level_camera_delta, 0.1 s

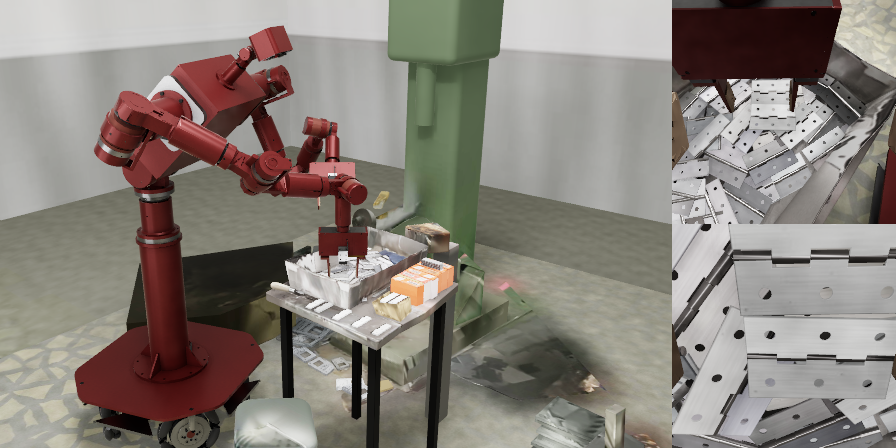R 21 815 1811, 0 100 8, -100 0 0, 74. L -11 639 1925, 0 64 -77, -100 0 0, 74. Camera 858, 0 34 94, 100 0 0

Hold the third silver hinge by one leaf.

R500500500500500500501 L500500500500500500501
